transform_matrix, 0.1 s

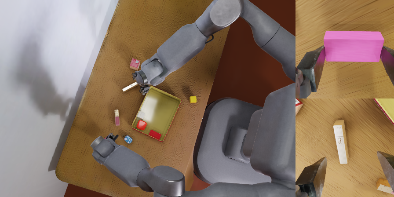R 582 -79 113, 25 4 -97, -71 68 -15, 61. L 649 227 45, 17 -9 -98, 45 89 0, 60. Camera 445 180 1448, 5 -16 -99, -95 -31 0
right matrix: -0.655 -0.715 0.246 0.582 -0.729 0.683 0.044 -0.079 -0.200 -0.151 -0.968 0.113; gripper: 0.061
left matrix: -0.874 0.454 0.172 0.649 0.446 0.891 -0.087 0.227 -0.193 0.001 -0.981 0.045; gripper: 0.060

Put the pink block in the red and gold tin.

right matrix: -0.346 -0.925 0.158 0.614 -0.936 0.353 0.011 -0.150 -0.066 -0.144 -0.987 0.110; gripper: 0.062
left matrix: -0.897 0.408 0.168 0.629 0.400 0.913 -0.082 0.193 -0.187 -0.006 -0.982 0.075; gripper: 0.049
